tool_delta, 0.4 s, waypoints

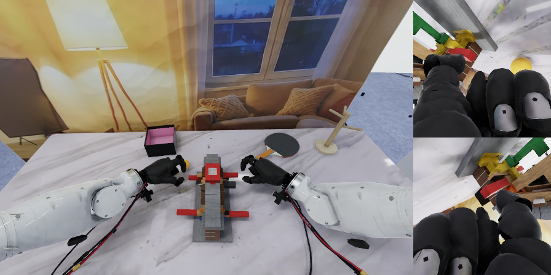R 122 522 358, -85 52 1, -2 0 -100, 24, tips -55 -113 190, -44 -146 200, -50 -116 104, -25 -109 113, -14 -106 107. L -93 533 365, 87 49 -2, 2 0 100, 24, tips -20 122 207, -8 142 206, -23 116 122, -2 109 119, 11 106 112. Camera 619, -1 69 72, 100 2 0

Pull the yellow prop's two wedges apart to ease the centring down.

R499492537497497499503t501499500i500500500m500500500l500500500 L502503540500502500503t500500500i500500500l500500500
